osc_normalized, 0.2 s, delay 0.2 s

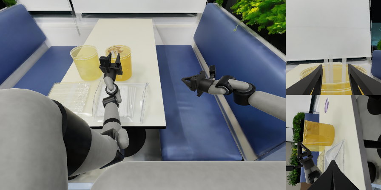R 572 -134 129, 70 65 -30, -5 -37 -93, 0. L 700 202 183, 88 -14 45, -15 -99 0, 39. Base. Camera 63 58 561, 69 0 -73, 0 -100 0

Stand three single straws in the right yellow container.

[0.000, 0.000, 0.000, 0.000, 0.000, 0.000, 1.00, -0.126, 0.032, 0.073, 0.010, -0.021, 0.013, 0.12, 0.000, 0.000, 0.000]
